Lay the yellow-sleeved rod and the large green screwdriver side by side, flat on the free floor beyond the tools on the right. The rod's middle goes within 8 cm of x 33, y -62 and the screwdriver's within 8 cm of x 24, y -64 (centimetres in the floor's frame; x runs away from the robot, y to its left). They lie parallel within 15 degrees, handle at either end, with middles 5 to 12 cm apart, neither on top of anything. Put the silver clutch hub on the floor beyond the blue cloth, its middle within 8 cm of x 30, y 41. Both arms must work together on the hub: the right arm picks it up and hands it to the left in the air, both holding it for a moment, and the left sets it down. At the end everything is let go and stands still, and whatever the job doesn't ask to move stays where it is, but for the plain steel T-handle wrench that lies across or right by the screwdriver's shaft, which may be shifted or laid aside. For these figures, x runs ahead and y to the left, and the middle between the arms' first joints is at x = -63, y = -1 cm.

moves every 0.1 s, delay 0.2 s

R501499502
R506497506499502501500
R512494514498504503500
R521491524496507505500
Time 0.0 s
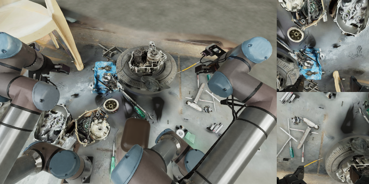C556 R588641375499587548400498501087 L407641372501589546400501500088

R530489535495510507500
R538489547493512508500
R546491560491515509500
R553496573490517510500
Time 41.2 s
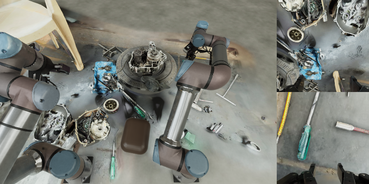C556 R609721480496600496510497401044 L407641372501589546400501500088

R464461453497484504500
R463460452497484504500
R461459450497483504500
R458455445497481504500
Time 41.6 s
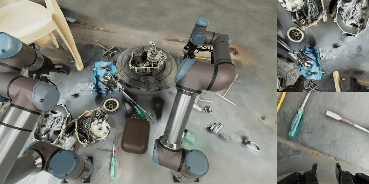C556 R600710468493600493525495403038 L407641372501589546400501500088

R454451440497479504500
R464461453498484504500
R463460452498483504500
R462459450497483504500
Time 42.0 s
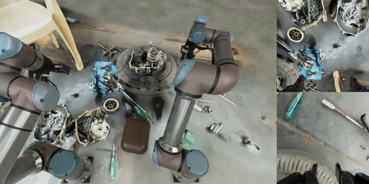C556 R591700455491599490539494408038 L407641372501589546400501500088

R458455445497481504500
R455451440497480504495
R464461453497484504495
R463460452497484504495
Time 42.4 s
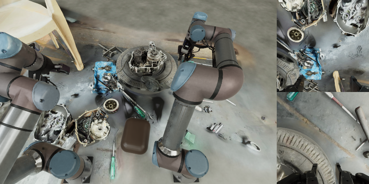C556 R582690443489598486552494415038 L407641372501589546400501500088

R467465457497485504490
R469466458498486503500
R477475469498489502500
R484483479499493501500
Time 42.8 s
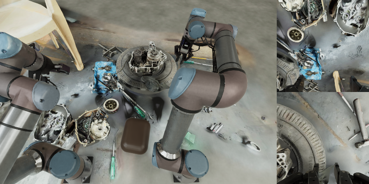C556 R573680431488598483563494423033 L407641372501589546400501500088

R491491488499496501500
R495495494
R497498497
R498499498
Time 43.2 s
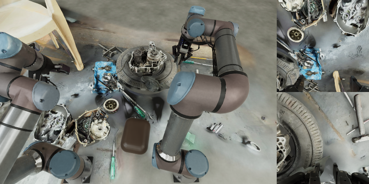C556 R569675425488597481569494428028 L407641372501589546400501500088

hold
hold
hold
hold
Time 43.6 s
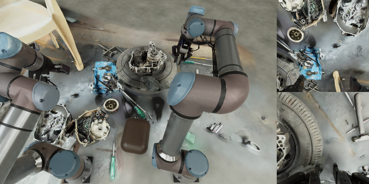C556 R568674425488597480569494428028 L407641372501589546400501500088

hold
R488506501500498500500
R454521501500494501500
R404544497500487503500
R350570483498480505500
R367563483498482505500
R399549483498486504500
R376560464498483504500
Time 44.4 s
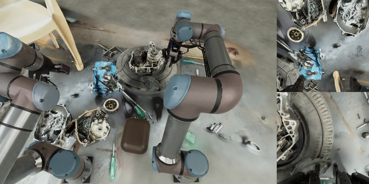C556 R549682424488597479576495435028 L407641372501589546400501500088

R406546469498487503500
R366566442497481504500
R394553450497485503500
R369566423496480504500
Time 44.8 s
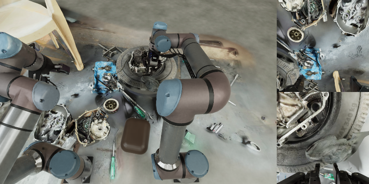C556 R521695417488596476584497446028 L407641372501589546400501500088

R401551437497485503500
R390559415496482504500
R420545433497487503500
R420547423496486502500
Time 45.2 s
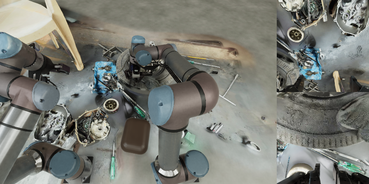C556 R493709402489595472591499459028 L407641372501589546400501500088

R435539432497488502500
R453529449497491501500
R471520466498494501500
R485512481499497500500
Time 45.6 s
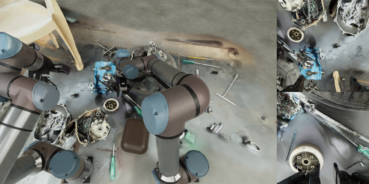C556 R474719385490594468595500469028 L407641372501589546400501500088

R493507490
R497505495
R499504497
R500503499
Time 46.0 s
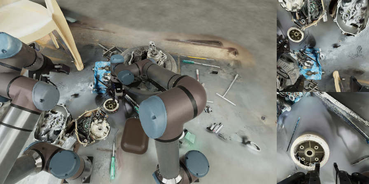C556 R468722378491594467596500473028 L407641372501589546400501500088

R501502500
hold
hold
hold
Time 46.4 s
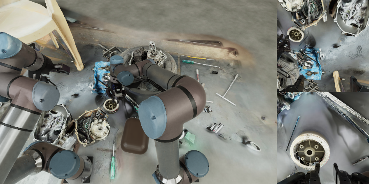C556 R468723378491594467596500473028 L407641372501589546400501500088

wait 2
R500505500
R500511500
R499517499
R499518499
R499520499
R499521499
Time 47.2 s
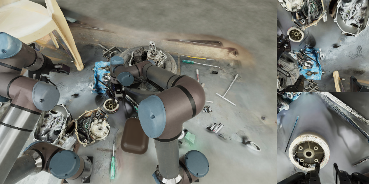C556 R468725378491594467596500473028 L407641372501589546400501500088

R499523498
R499524498
R499524498
R499522498
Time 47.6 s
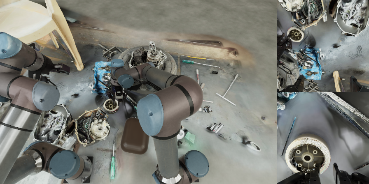C556 R468730378491594467596500473028 L407641372501589546400501500088

R498521499
R498516499
R498513499
R499510499
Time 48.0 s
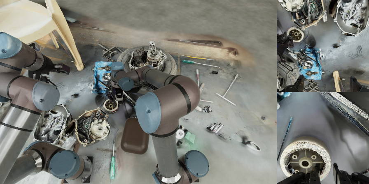C556 R468736378491594467596500473028 L407641372501589546400501500088

R499508498
R499506498500500500472
R499504499500500500472
R499502499500500500472
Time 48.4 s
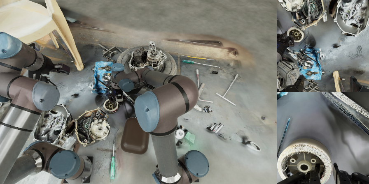C556 R468738378491594467596500473028 L407641372501589546400501500088

R499501499
R499501499500500500480
R499501499500500500481
R499501499500500500481
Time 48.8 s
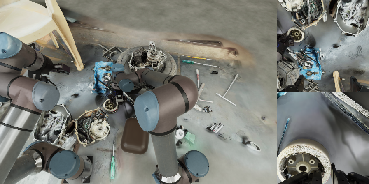C556 R468739378491594467596500473018 L407641372501589546400501500088

R499501499500500500481
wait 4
R502490502
R505480506
R509460507500503500490
R512441510500506501490
R513429502500513501490
R512422494500519501490
R511420486501524500490
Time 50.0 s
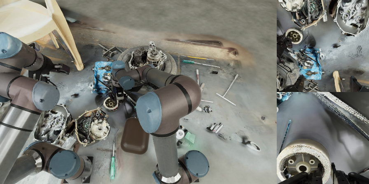C556 R470732379490594467596499471019 L407641372501589546400501500088

R511419481501528500490
R511420478500529500490
R510421477500530500490
R509429479500527501490
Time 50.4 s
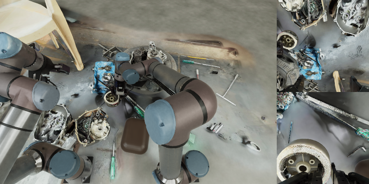C556 R473713377485594469589500454019 L407641372501589546400501500088

R508438481500523501490
R505456486500516501490
R503471491500510500490
R502483495501506500490
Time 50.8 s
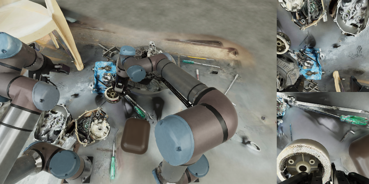C556 R475696372478594473576500435019 L407641372501589546400501500088

R501491498501503500490
R500494499
R500497500
R500497500
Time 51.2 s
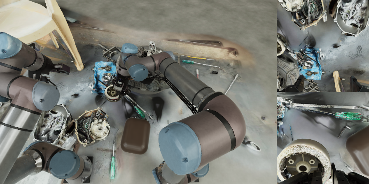C556 R476692370476594475572499430019 L407641372501589546400501500088

hold
hold
hold
hold
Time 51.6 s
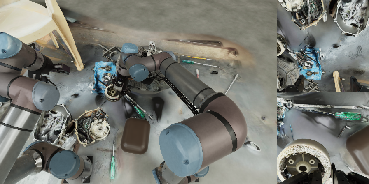C556 R476691370476594476571500430019 L407641372501589546400501500088

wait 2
L507504504500503500500
L526516515499512501500
L553533528498525501500
L583552538497538502500
L609568540497550502500
L591558531498541502500
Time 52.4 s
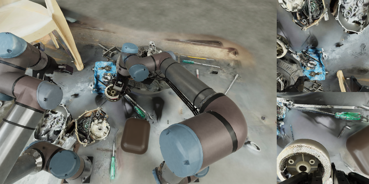C556 R476691370476594476571500430019 L413644375505589545400501509088

L599564524499545501500
L599566515500546501500
L596565508500545500500
L580555502500538500500
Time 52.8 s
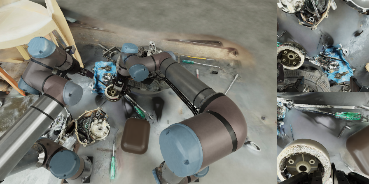C556 R476691370476594476571500430019 L436659384519590539411500545088

L556539499500526500500
L533524498500516500500
L518513499500508500500
L508506499500504500500
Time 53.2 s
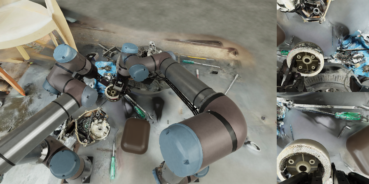C556 R476691370476594476571500430019 L456672386531590531429500571088

L504503500
L502502500
hold
hold
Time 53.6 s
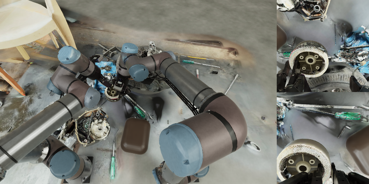C556 R476691370476594476571500430019 L459674386532590529433500574088

hold
hold
hold
L500505500500500500471
L501511501500499500471
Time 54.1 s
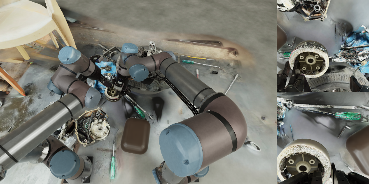C556 R476691370476594476571500430019 L459675386532590529433500574088

L502516502500499500471
L502517502
L502518502500499500460
L501517502500500500473
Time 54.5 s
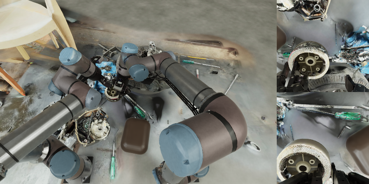C556 R476691370476594476571500430019 L459677386532590529433500574067

L501516501500500500474
L501515501500500500474
L501514501500500500488
L501513501
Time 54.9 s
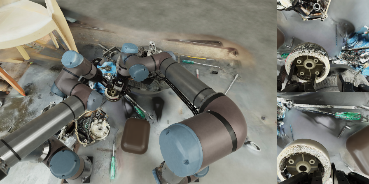C556 R476691370476594476571500430019 L460681386532590529433500574039

L501512501
L501511501
L501510501
L501509501
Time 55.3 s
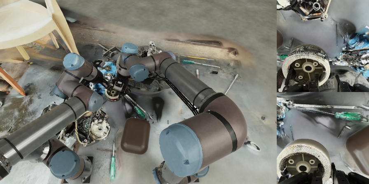C556 R476691370476594476571500430019 L460684386532590529433500574032

L501507501
L500506500
L500506500
L500506500
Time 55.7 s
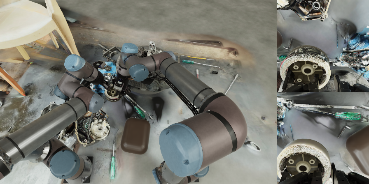C556 R476691370476594476571500430019 L460686387532590529433500574032

L500505500
L500505500
L500504500
L500504500
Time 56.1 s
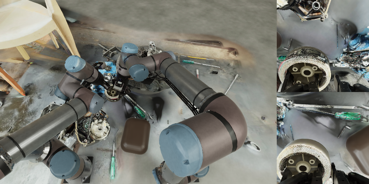C556 R476691370476594476571500430019 L460688387532590529433500574032

L500504500
L500504500
L500504500
L500504500
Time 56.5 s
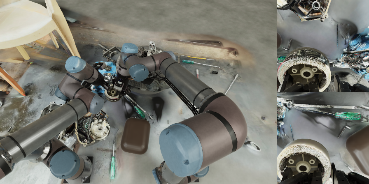C556 R476691370476594476571500430019 L460689387532590529433500574032

L500504500
L500504500
L500504500
L500503500500499500468
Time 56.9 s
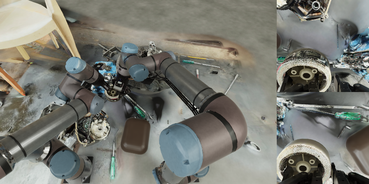C556 R476691370476594476571500430019 L460690387532590529433500574032

L500502500500499500468
L500501501500499500468
hold
L500500500500500500482
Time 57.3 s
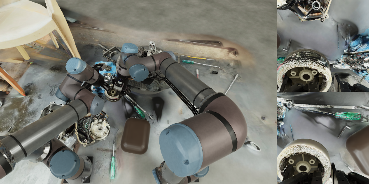C556 R476691370476594476571500430019 L460690387532590529432500574025

L500500500500500500482
L500500500500500500482
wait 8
R500500500500500500514
R500500500500500500514
R500500500500500500514
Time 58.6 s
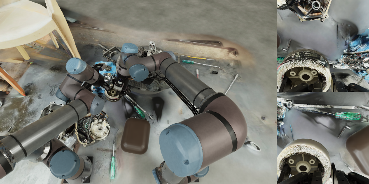C556 R476691370476594476571500430019 L460690387532590530432500573019

R500500500500500500514
R500500500500500500513
hold
hold
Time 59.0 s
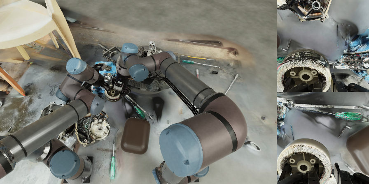C556 R476691370476594476571501430033 L460691387532590529432500573019

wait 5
R503489503
R507477506
R524462509
R540451511
R555446511
R565444510
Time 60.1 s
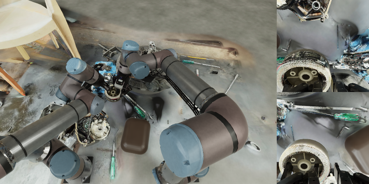C556 R478686371476594475571500430032 L460691387532590529432500573019

R563449508
R557455507
R541468505
R526479503
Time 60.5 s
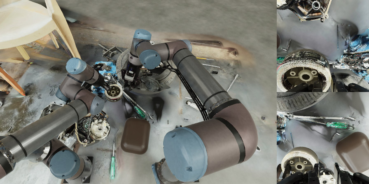C556 R492674374476594476571500430032 L460691387532590529432500573019

R515488502
R507494501
R503497501
hold
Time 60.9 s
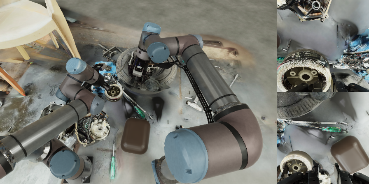C556 R500667375476594476571500430032 L460690387532590529432500573019

R498501500
R497502500
R497502500
R497502500
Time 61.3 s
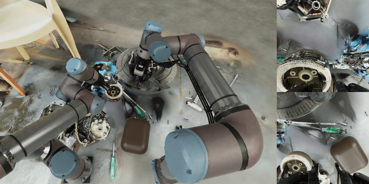C556 R501667375476594476571500430032 L460690387532590529432500573019

R498502499
R499502499
R500502499
hold
hold
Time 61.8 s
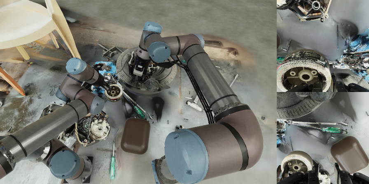C556 R500667375476594476571500430032 L460690387532590529432500573019

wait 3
L500499502
L500498508499497500490
L500495517498493500490
L500493529496487501490
L499491542494481501490
L498489554493475501490
